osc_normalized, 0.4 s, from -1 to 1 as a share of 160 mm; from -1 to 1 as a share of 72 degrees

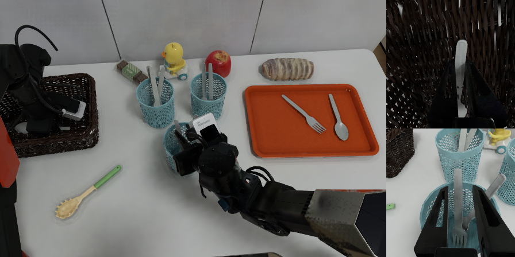R 319 -7 139, 86 43 -29, 43 -90 -7, 24. L 422 314 26, 3 -1 -100, -99 12 -3, 9. Camera 30 -2 661, 49 -4 -87, -8 -100 0

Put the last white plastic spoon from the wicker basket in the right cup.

[-0.035, -0.029, 0.068, -0.003, -0.001, 0.003, 0.43, 0.004, -0.042, 0.338, -0.001, -0.118, 0.007, 1.00]
